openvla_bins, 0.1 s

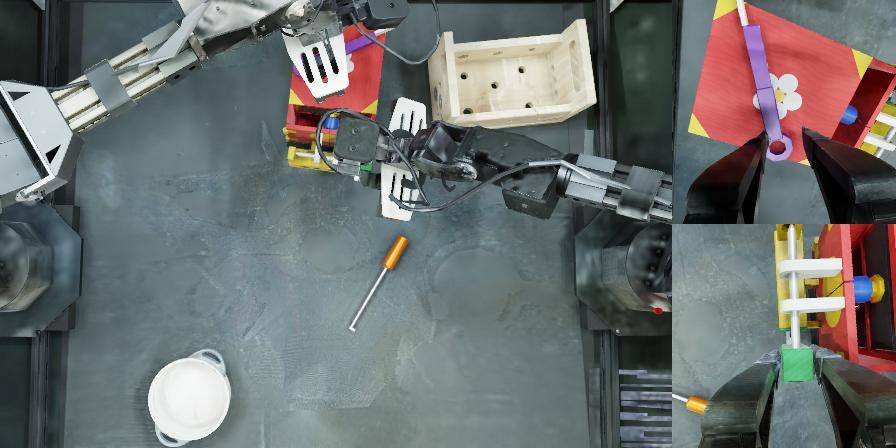R 37 -82 838, -55 -3 84, 14 -99 6, 19. L -20 -211 789, 15 6 99, 31 95 -10, 24. Camera 952, 2 -7 -100

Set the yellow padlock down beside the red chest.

128 128 128 128 128 128 0 123 135 126 127 136 138 109
